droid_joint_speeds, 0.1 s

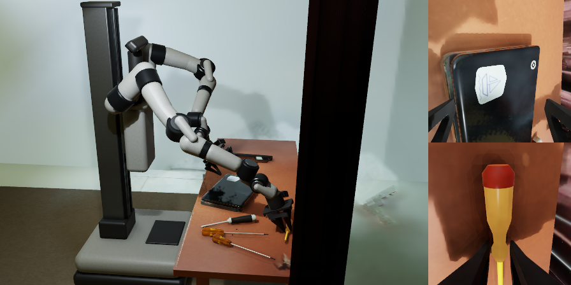R joints -41 30 -31 -43 -34 3 -43, 601 -398 16, 41 -9 -91, 89 -17 42, 20. L joints -76 11 -105 -109 -125 -65 -38, 364 -30 78, 67 -6 -74, 70 -25 67, 90. Camera 477 -1756 823, -9 94 -34, 100 10 0

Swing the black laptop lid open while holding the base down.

[0.00, 0.00, 0.00, 0.00, 0.00, 0.00, 0.00, 0.76, -0.01, 0.00, 0.00, 0.00, 0.00, 0.01, 0.00, 0.00]
